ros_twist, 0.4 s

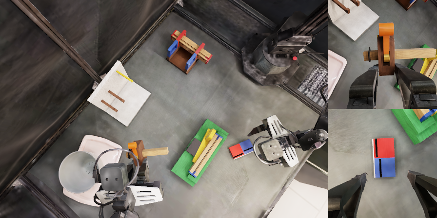R -133 -164 58, 21 38 -90, 88 -48 0, 64. L 122 108 187, 33 -62 -71, -69 -67 27, 24. Camera 97 35 766, 12 -14 -98, -77 -64 0

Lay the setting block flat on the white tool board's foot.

right_twist: {linear: {x: 0.002, y: 0.007, z: -0.018}, angular: {x: 0.00, y: 0.00, z: 0.00}}
right_gripper: {position: 0.065}
left_twist: {linear: {x: 0.000, y: 0.002, z: -0.003}, angular: {x: 0.01, y: 0.01, z: 0.01}}
left_gripper: {position: 0.000}
